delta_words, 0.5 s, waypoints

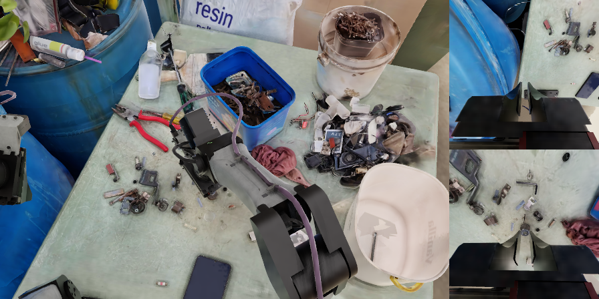R -36 774 333, -21 94 27, 80 0 60, 20. L -389 635 259, 5 91 41, 99 0 -11, 13. Camera 815, 0 87 49, 100 0 0

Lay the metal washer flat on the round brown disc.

R right 3 down 18 tipnear 1 close 6 L right 0 tipaway 0 close 1
